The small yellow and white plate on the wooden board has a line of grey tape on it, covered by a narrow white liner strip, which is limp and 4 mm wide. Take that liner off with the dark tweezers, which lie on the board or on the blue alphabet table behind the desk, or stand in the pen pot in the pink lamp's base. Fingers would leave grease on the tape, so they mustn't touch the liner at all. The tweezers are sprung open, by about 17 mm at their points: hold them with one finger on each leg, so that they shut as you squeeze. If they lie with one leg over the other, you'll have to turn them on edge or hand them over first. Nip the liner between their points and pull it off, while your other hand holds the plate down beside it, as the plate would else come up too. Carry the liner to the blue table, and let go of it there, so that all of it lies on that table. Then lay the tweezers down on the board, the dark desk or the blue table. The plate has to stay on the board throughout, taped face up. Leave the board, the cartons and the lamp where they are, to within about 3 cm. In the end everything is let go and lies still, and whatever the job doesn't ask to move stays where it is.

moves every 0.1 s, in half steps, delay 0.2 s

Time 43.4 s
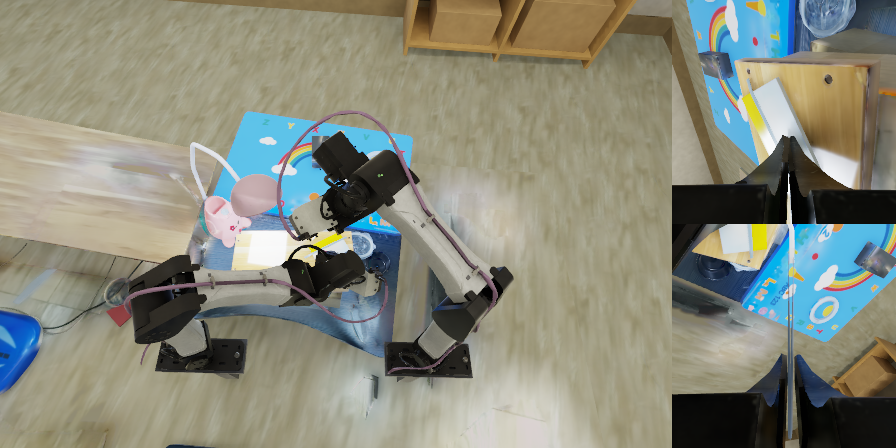C562 R512676353476593528451464579005 L505724347536568564490571431000

R502478491507502504495
R499478492507502507495
R499480492506500505495
R500484494506500505495
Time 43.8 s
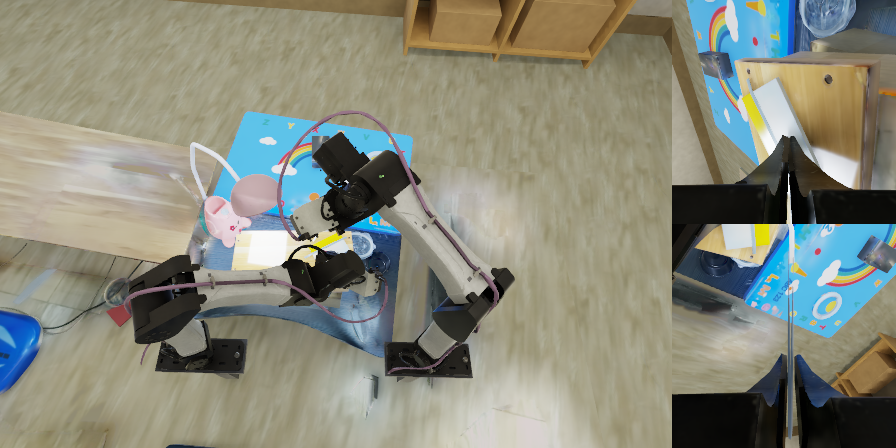C562 R512676352477593528452464580005 L505724347536568564490571431000

R499490499
hold
R497502503
R497502503
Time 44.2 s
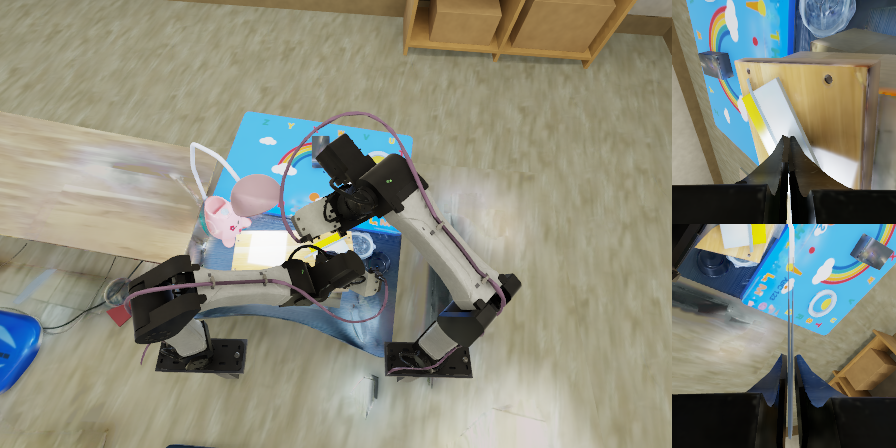C562 R513673351476592531453461579005 L505724347536568564490571431000

R496502504
R497502503
R497502503
R497502503
R497502503
R497502503
R497502503
R497502503
R497502503
R497502503
R499502501
R499504501
hold
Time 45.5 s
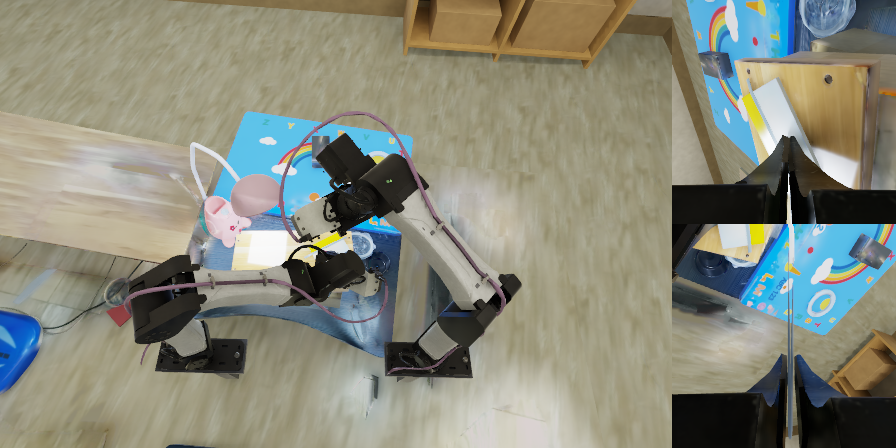C562 R513673351475592531453460579005 L505724347536568564490571431000

hold
R500504500
R500504500
R500504500
R495500517495502514495 L500484500501500496500
R494496534493504529495 L501470501502500491500
R488494553490506542495 L501450501505500486500
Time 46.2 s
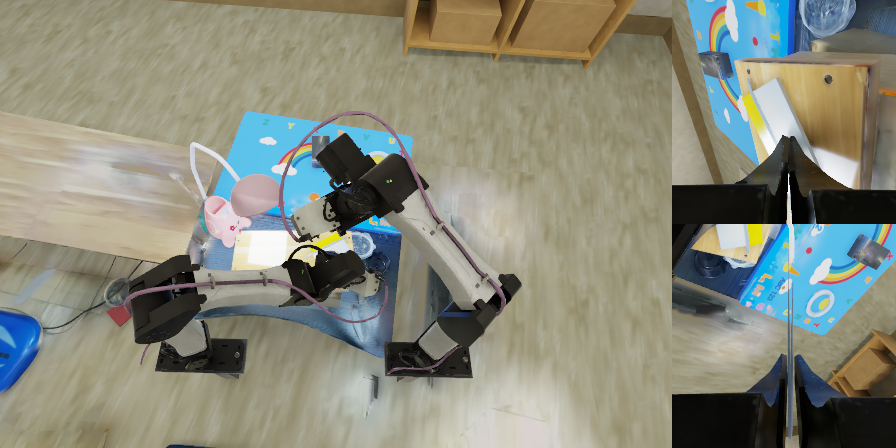C562 R512673352474591531453460579005 L505724347536568564490571431000

R481494561489504549495 L501430501507500480500
R467502561488500553495 L504418501510500474500
R457508563486498555495 L514408505512500468500
R452518567485496556495 L522412506512500465530
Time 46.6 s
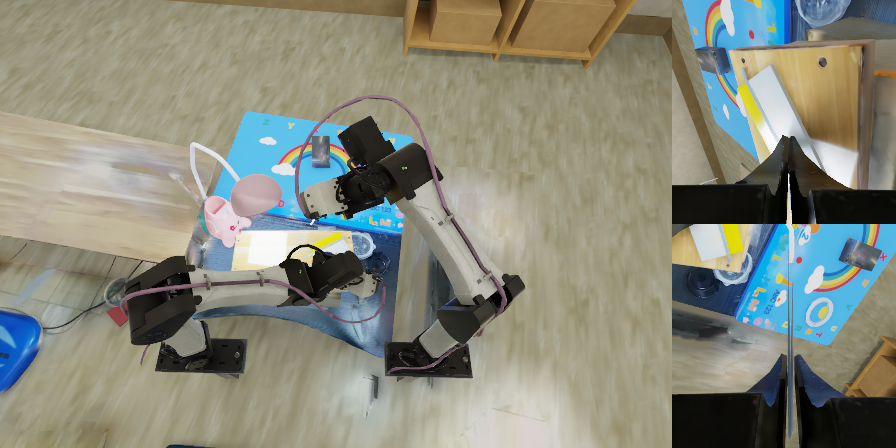C562 R514672360459586530468455584005 L502722346535569563488570430000

R452522569486498557495 L525420508512500468530
R450528571485498559495 L525430508511500470522
R449528572484500560495 L523436510511498472500
R446530575482500559495 L523438510511498472500
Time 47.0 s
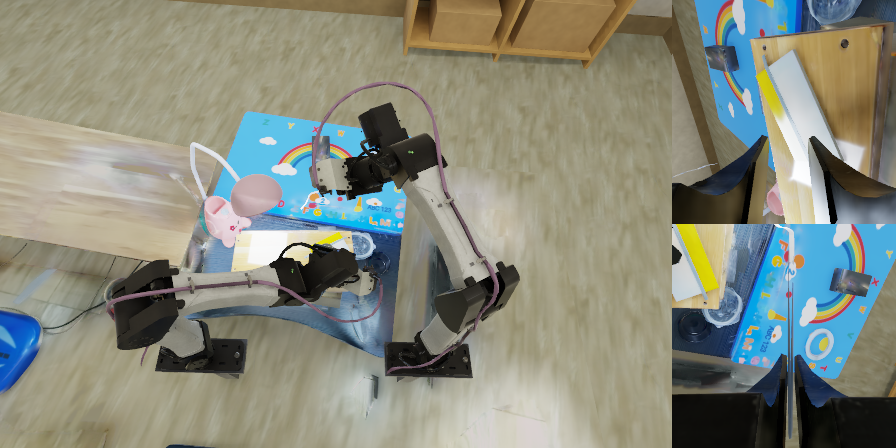C562 R511678371442577525480456588005 L502718345537567564490572431029

R448534577484500558495 L525440511511498472500
R455522559487498548495 L525438511511498472500
R458524556486500543495 L525438511511498472500
R460524558484500542495 L525442511510498474500
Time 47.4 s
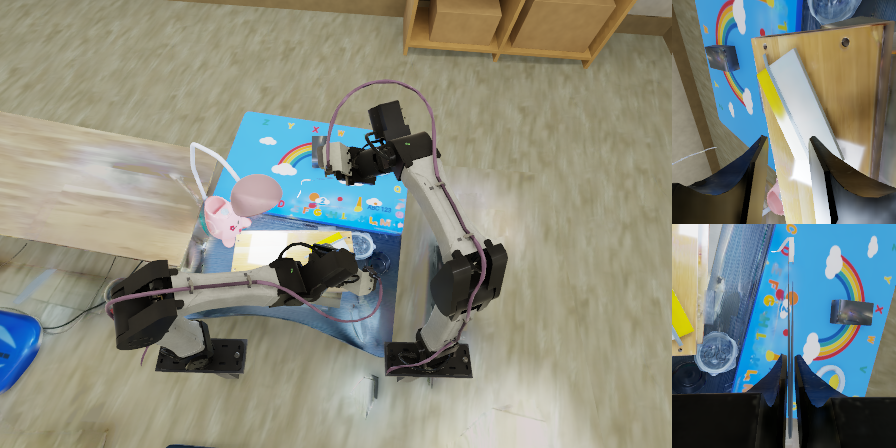C562 R506687382427565521492461592005 L502717345537567564491572431029

R465528555485500538495 L525454511509498478500
R469542556481500534495 L523470510507498483500
R469546556481500531495 L519478509505498486500
R472536550482500529495 L513482506504498490500
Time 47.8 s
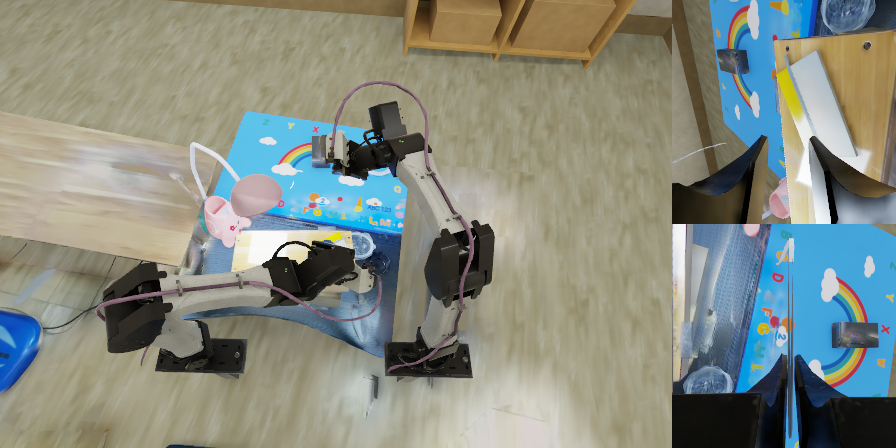C562 R502694390419555519499467594005 L503713346542562566496574433029

R472538553482502524495 L509488505502500494500
R474536557481502521495 L504490504
R476528554486502519495 L503494503
R478532555484502515495 L501494501
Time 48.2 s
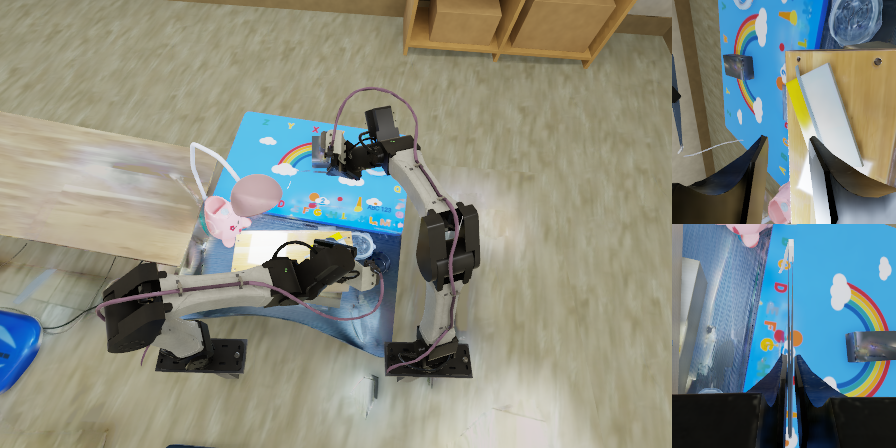C562 R499705397415551515503477597005 L505711347544560567499575434029

R479536554482504511495 L501496501
R480528552485504511495 L501496501
R482542548480504504495
R480550547479506500495
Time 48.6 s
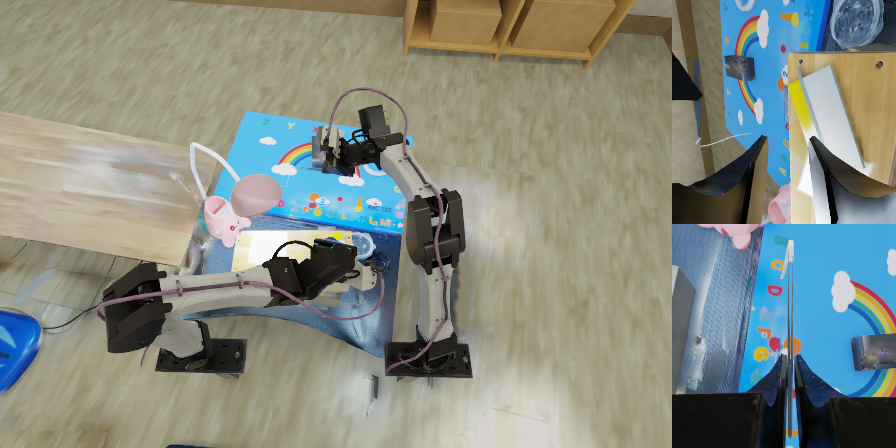C562 R495713405415550514507484599005 L505711347545559567500575434029

R483548541479506497495
R490566529472508489495
R494576524468510482495
R494572519471510482495
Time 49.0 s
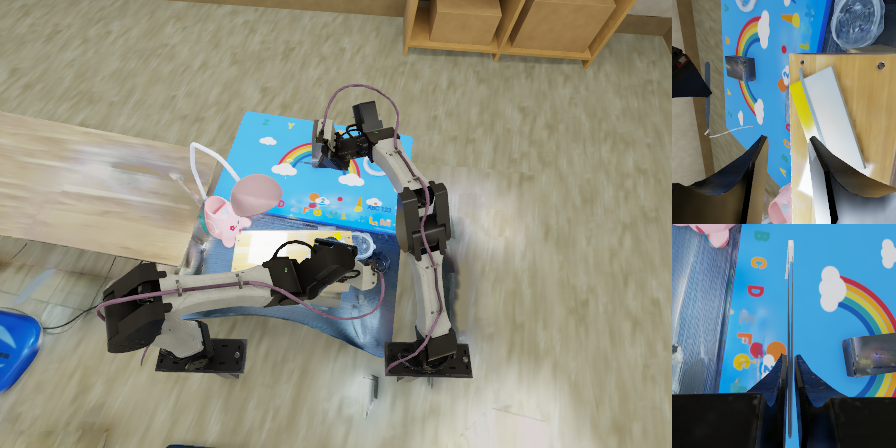C562 R493721415416552515510488599005 L505710347545559567500575434029

R511582497472508486495
R530586478475504492495
R530566478481502497495
R539564486487500499495
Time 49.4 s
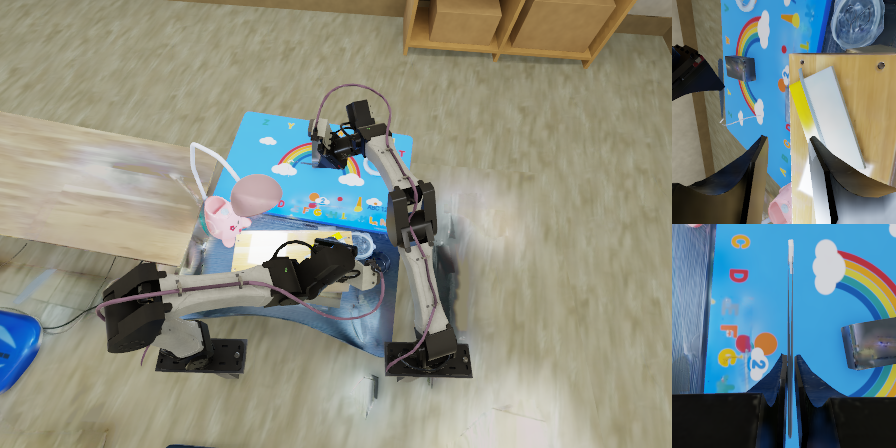C562 R494731418421560514513495599005 L505710347545559567500575434029

R554558502
R550546507
R557550508
R556554507503498505495
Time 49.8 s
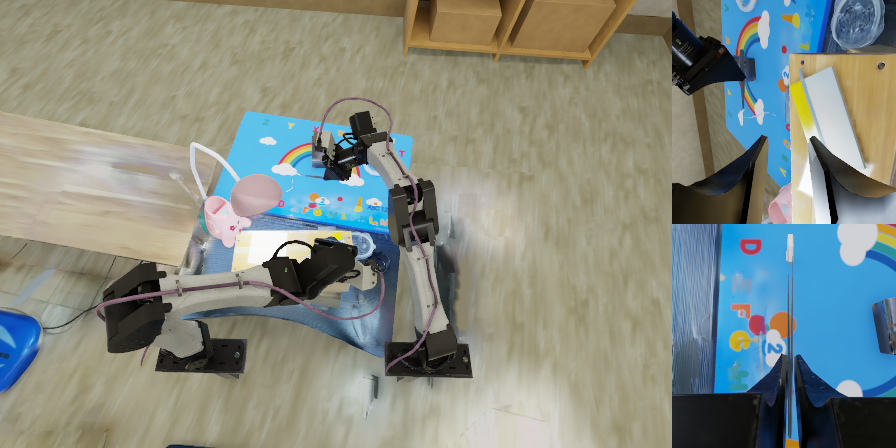C562 R500740416423563511515501599005 L505710347545559567500575434029

R540546500502496507495
R545552500499494507495
R550550504501494508495
R540544500499494510495
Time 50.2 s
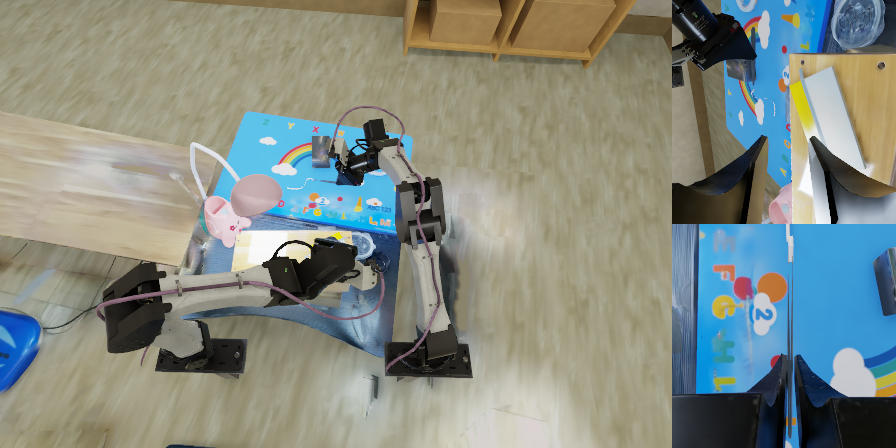C562 R508747417424564513516499599005 L505710347545559567500575434029

R545550497498496509495
R541548493496494510495
R539548492496494510495
R526542489495494512495
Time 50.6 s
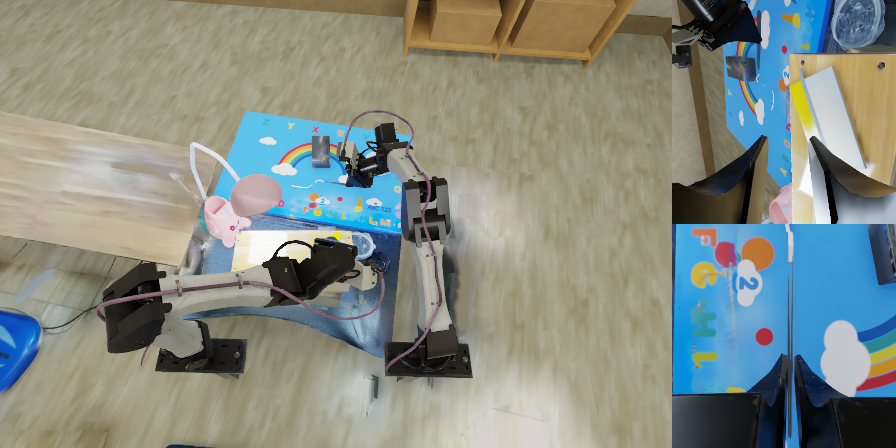C562 R516752419424564514515497599005 L505710347545559567500575434029

R513540488494496510495
R501538487494496510495
R494542486494496510495
R495538485491496510495
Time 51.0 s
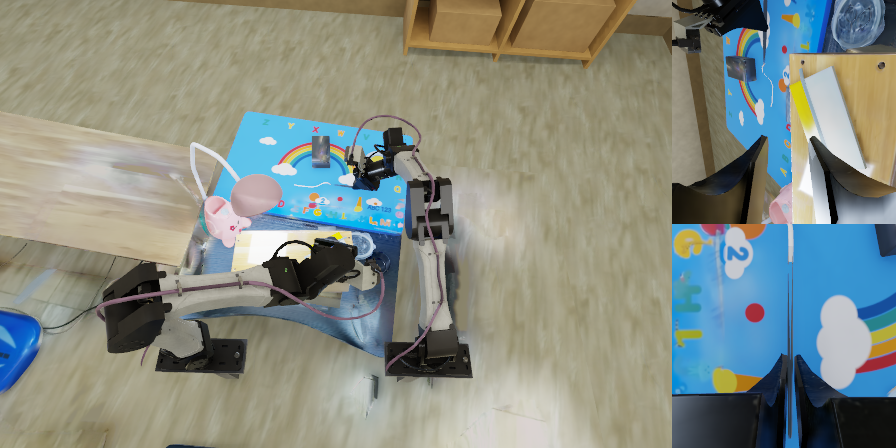C562 R520756419424563514515496599005 L505710347545559567500575434029

R495536485491496510495
R494532486491496510495
R494528489494496510495
R494524492495496512495
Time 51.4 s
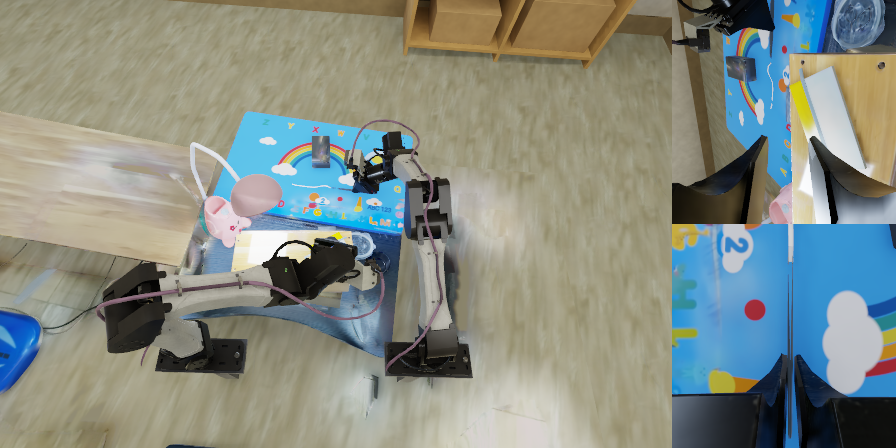C562 R520761418424564513515498599005 L505710347545559567500575434029

R494522495496496510495
R493522493496496510495
R495522493495498509495
R497520492495498509495
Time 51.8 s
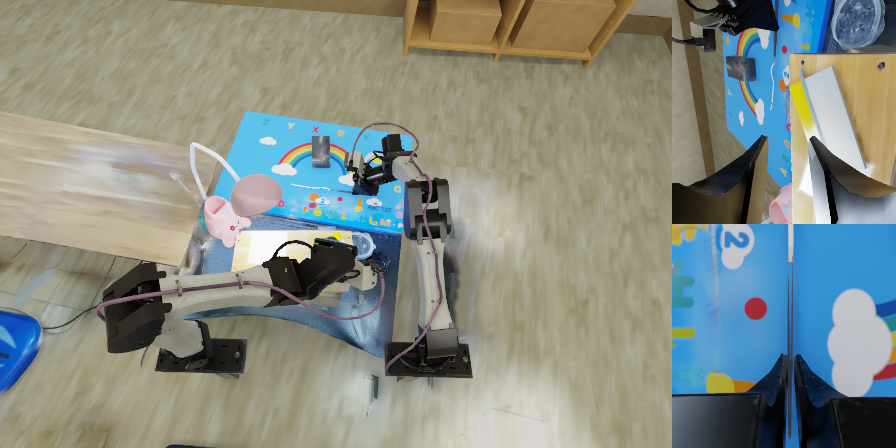C562 R520762418423563512514498599005 L505710347545559567500575434029

R497520489493498507495
R497520489492498509495
R498520487492498509495
R498520487492498509495
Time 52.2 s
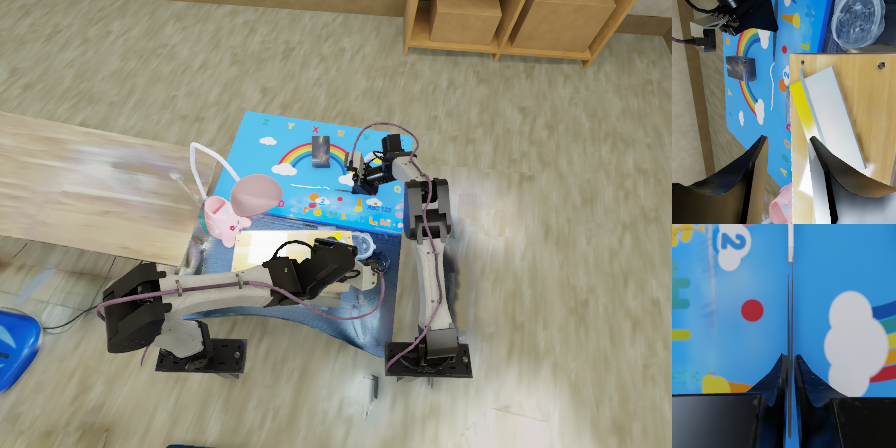C562 R520762419423563513514497599005 L505710347545559567500575434029

R499518489492498506495
R501516490493500502495
R502516489494500500495
R504516490494500498495
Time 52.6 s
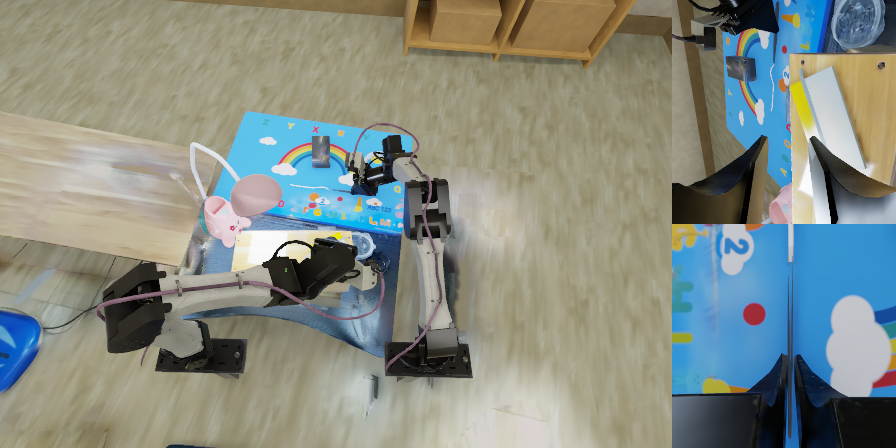C562 R519763419420559512513498599005 L505710347545559567500575434029

R503516487494500498495
R504516490494500498514
R502516491
R502516491
R502516489493500496492
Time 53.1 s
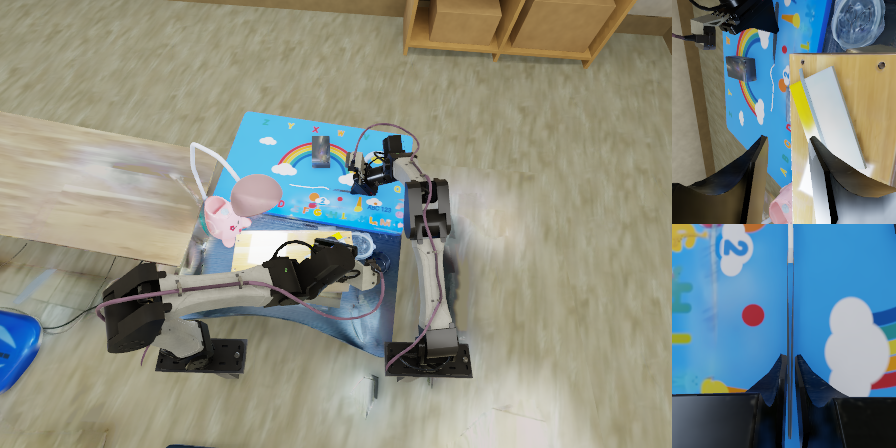C562 R519762419420559512513497599017 L505710347545559567500575434029

R502516489493502496491
R502516489493502496494
R504516493497502495500
R504516493497502495500
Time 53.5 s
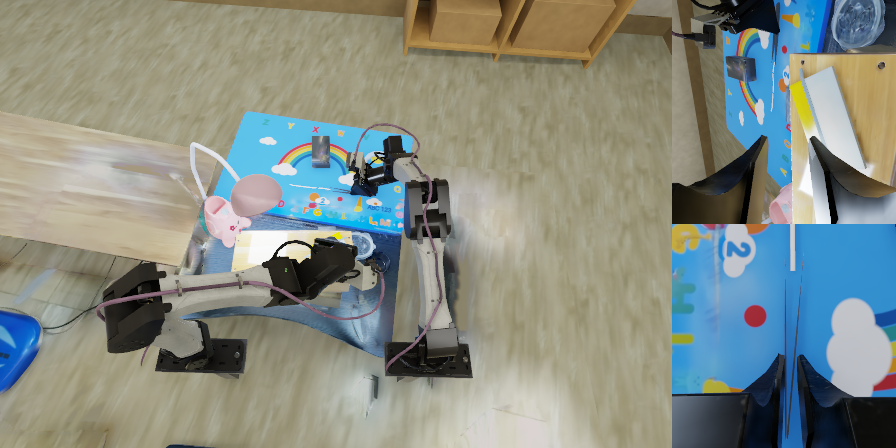C562 R519763419419558511512498599009 L505710347545559567500575434029

R504516493495502493500
R507500493497502495500
R511484494497502495500
R536476489497502495500
R556470485497502495500
R561468485497502495500
R569472486497504495500
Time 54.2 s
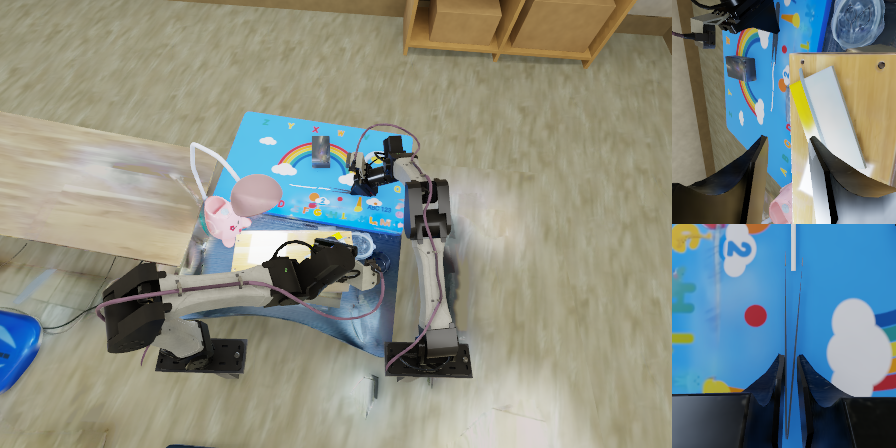C562 R520762418419558511511498599009 L505710347545559567500575434029

R564474488498504493500
R559476488497502492500
R553478488497502492500
R549478490497502492500
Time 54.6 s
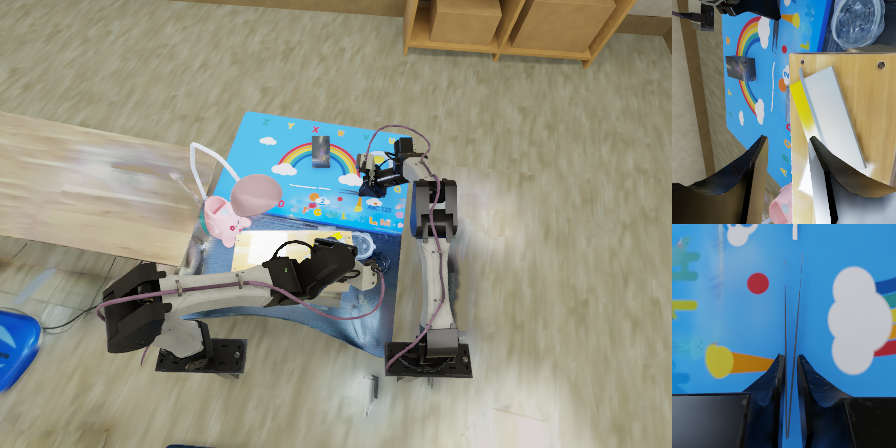C562 R527762417418556510512498599009 L505710347545559567500575434029

R541478493498504490500
R535486496498504490500
R530490497498504490500
R530496497498504490500
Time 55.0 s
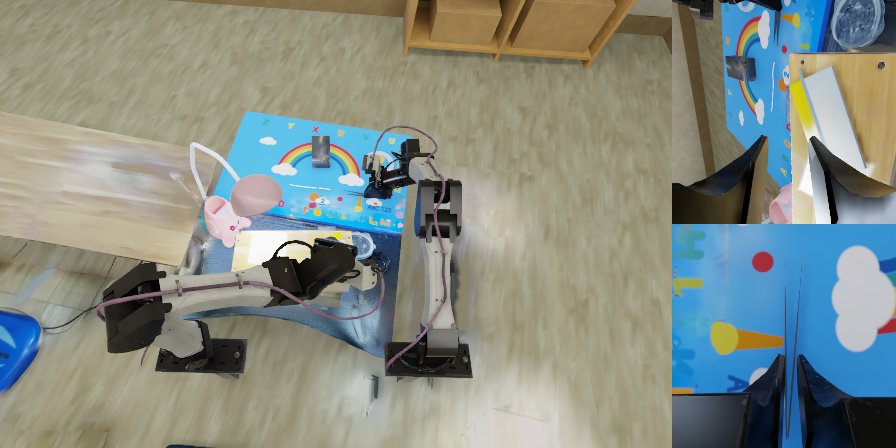C562 R530762416418556510511499599009 L505710347545559567500575434029

R531502498497504489500
R531502498497504489500
R531502498495504490500
R531502498495506490500
